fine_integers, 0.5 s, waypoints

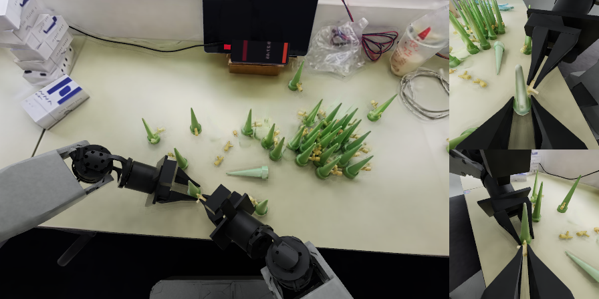R 375 9 34, 58 68 -44, 76 -65 -1, 8. L 400 37 15, -14 -85 -51, -99 16 -1, 28. Camera 263 -30 530, 43 -1 -91, -1 -100 0
37522,859,3401,-21282,-9695,-13245,766,39973,3723,1517,14298,-17012,8318,2832

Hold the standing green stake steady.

37825,866,3447,-21207,-9641,-13363,0,39751,3661,1425,14319,-17002,8270,0
